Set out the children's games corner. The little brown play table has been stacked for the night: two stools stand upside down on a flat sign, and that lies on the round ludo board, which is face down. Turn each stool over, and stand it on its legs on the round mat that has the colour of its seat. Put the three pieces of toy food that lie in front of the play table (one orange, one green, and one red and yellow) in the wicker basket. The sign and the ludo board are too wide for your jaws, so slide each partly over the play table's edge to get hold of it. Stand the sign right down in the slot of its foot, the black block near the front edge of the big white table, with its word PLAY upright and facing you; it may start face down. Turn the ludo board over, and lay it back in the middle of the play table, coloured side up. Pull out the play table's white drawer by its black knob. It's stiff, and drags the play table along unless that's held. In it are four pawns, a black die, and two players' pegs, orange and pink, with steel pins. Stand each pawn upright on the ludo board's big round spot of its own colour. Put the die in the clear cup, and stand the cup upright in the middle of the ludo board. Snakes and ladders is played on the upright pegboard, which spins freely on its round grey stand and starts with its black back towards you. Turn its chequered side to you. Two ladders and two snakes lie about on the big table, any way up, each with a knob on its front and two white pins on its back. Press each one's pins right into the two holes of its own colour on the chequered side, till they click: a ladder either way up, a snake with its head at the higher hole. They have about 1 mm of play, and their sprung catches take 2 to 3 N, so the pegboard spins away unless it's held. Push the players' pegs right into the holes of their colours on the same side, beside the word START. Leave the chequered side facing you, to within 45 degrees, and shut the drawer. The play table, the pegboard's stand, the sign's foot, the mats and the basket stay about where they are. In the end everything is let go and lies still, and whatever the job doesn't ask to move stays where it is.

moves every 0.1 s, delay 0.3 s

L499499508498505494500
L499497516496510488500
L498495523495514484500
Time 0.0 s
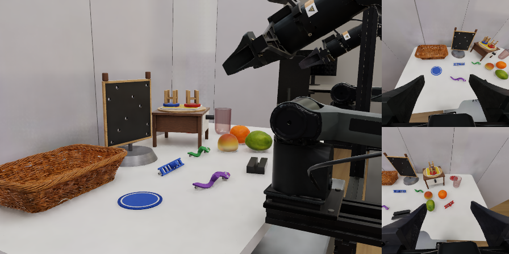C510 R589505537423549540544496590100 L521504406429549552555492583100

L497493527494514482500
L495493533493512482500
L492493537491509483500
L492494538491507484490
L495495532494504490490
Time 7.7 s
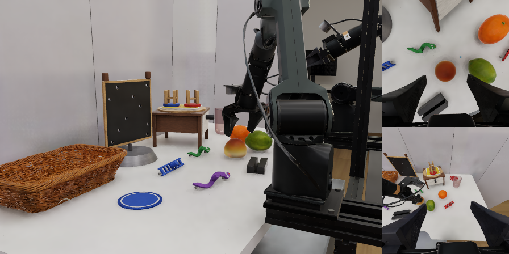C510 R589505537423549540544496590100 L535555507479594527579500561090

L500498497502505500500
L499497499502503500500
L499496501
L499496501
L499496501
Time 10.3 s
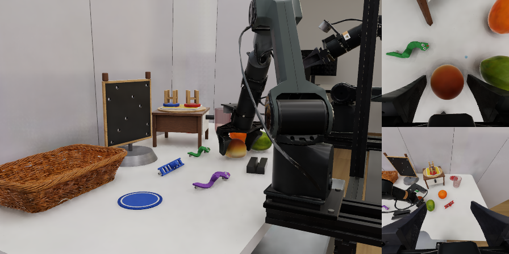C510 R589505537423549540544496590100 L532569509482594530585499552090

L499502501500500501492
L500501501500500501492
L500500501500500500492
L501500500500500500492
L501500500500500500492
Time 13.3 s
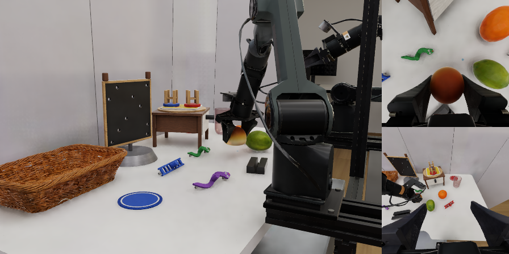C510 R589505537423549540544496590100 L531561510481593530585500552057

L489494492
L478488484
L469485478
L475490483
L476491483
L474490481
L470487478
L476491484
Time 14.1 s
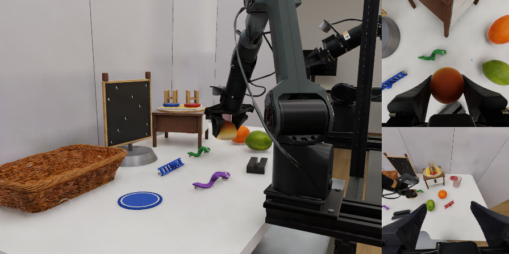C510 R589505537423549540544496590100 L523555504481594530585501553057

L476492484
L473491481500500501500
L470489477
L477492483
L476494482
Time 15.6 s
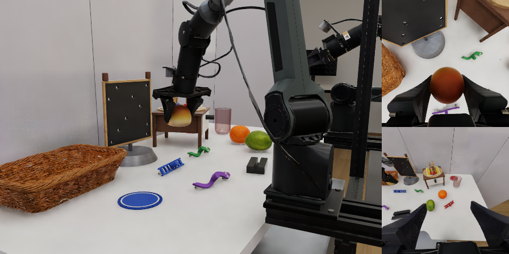C510 R589505537423549540544496590100 L488541481480593531585501553057

L476500480
L476501481
L473501480
L467501478500500500500
L474502482
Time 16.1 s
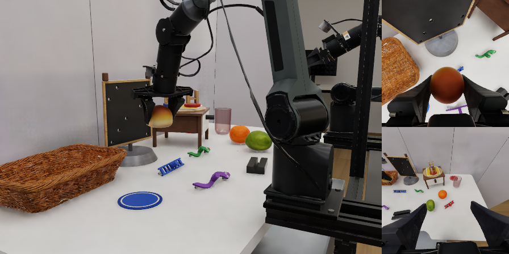C510 R589505537423549540544496590100 L477540473481594530585501553057

L475506482
L473510480
L468512478498500499500
L475511482
L476512482
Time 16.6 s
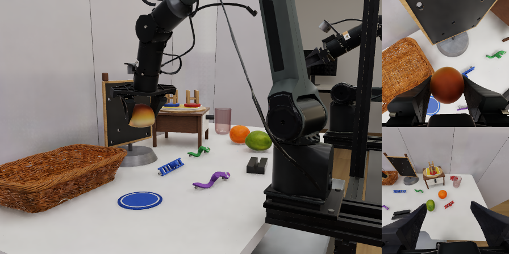C510 R589505537423549540544496590100 L467538466479593531584501554057

L473513480
L469515478
L476513482
L476515482
L474516481
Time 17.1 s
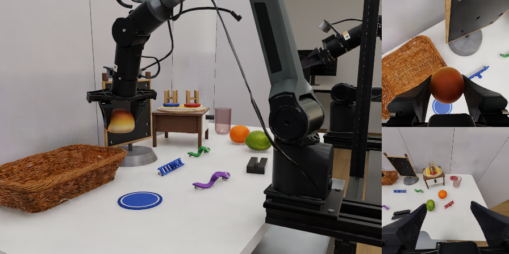C510 R589505537423549540544496590100 L454541457479593530584501554057

L469518478
L477515482
L477516483499499499500
L474518481
L471520479
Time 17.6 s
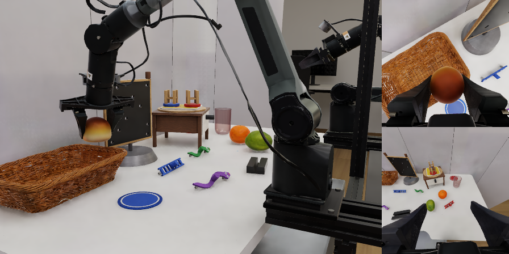C510 R589505537423549540544496590100 L442545449479593530584501554057

L470523477
L473524479
L481521485
L488523490
L492523493
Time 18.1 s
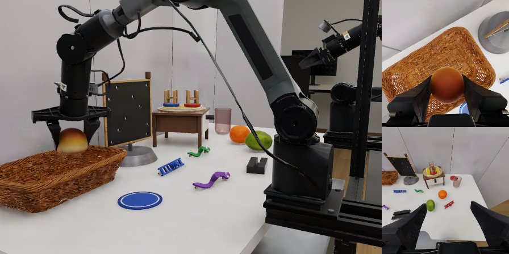C510 R589505537423549540544496590100 L430550441479593529584502554057

L495521496
L497519498
L497517500
L497516500
L498516499
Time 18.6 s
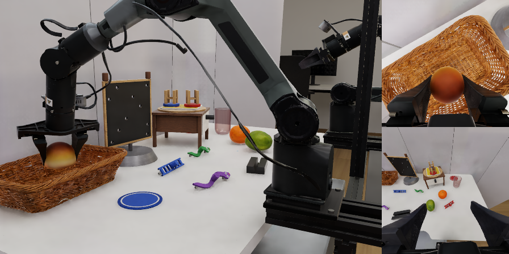C510 R589505537423549540544496590100 L426557437481594529584501554057

L499516499
L500517499
L501518498
L502516498
L502514498
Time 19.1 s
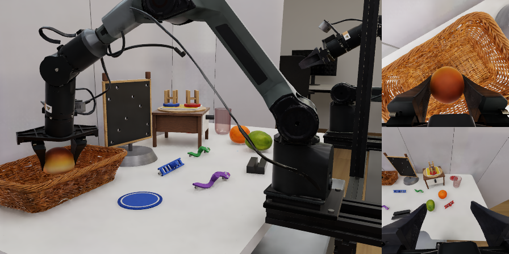C510 R589505537423549540544496590100 L425559437480593529584501554057

L501511498
L502510498500499499514
L502510498500499499512
L502510498500499499506
L501508498
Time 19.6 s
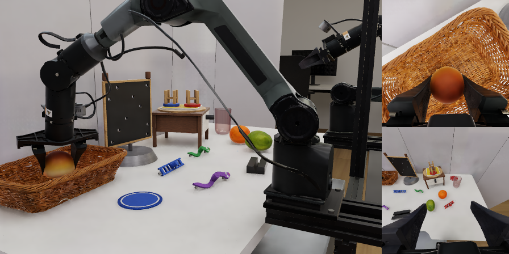C510 R589505537423549540544496590100 L424561437480593530584501554060

L501506499
L501504499
hold
hold
hold
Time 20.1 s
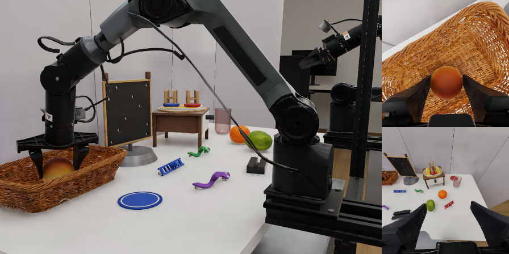C510 R589505537423549540544496590100 L425563437480593529584501554068

hold
L503487496
L506474492
L513465492500499499500
L516458495
L525464504500497499500
L532472511500496498500
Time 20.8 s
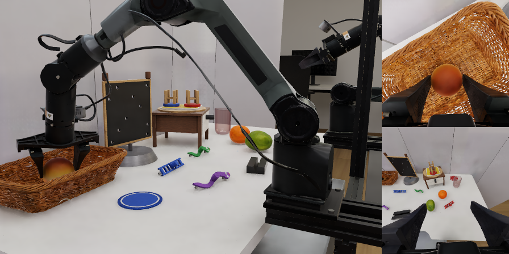C510 R589505537423549540544496590100 L426561436480593530584501555068

L529482513500497498500
L530487519500497499500
L531490522500496500500
L534490525501495500500
L525491521501497501500
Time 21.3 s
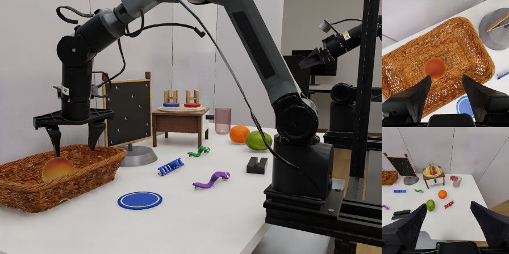C510 R589505537423549540544496590100 L436550437482594530581497559068

L525491521501497501500
L527492522501496500500
L532492525501495500500
L526492521501496501500
L526493521501496501521
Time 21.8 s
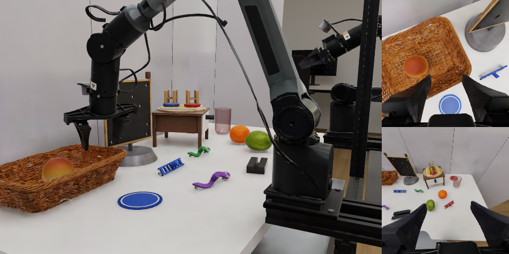C510 R589505537423549540544496590100 L448549446483594530577495563068

L528493523501496501521
L533493526501495500511
L526493521501496500500
L526493521502496500500
L528493522502496501500
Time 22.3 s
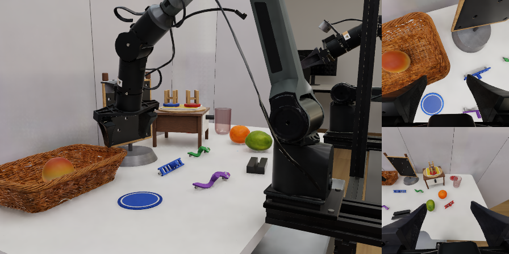C510 R589505537423549540544496590100 L461548455483594529573492568089

L533493526502495501500
L526493521502496501500
L526494521502496500500
L528494523502496500500
L533494526502495500500
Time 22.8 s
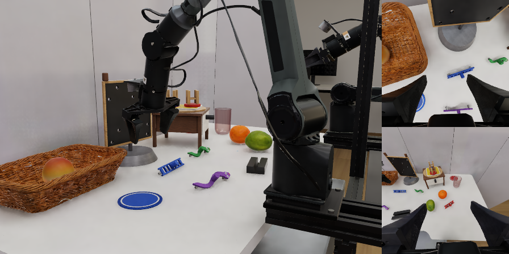C510 R589505537423549540544496590100 L474548463483594529568490573089

L527493521502496501500
L527493521502496501500
L529494523502496500500
L533494527502495500500
L526494522502496501500
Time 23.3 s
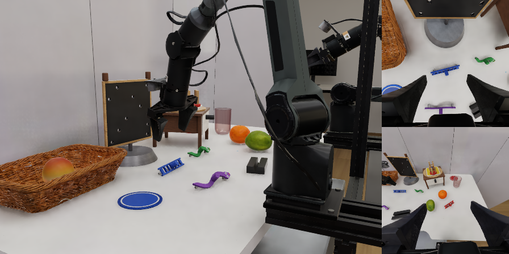C510 R589505537423549540544496590100 L486548472484594529563488577089

L526494523502496500500
L529496524502496500500
L534497527502496499500
L527498521501496500500
L527498521500496500500
